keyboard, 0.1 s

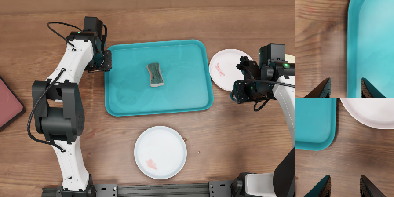R 280 789 280, -20 97 12, 97 19 13, 32. L -190 858 421, -1 99 16, 100 0 7, 33. Camera 923, -2 94 33, 100 2 0

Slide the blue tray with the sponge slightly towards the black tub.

L> d2 f5 x1
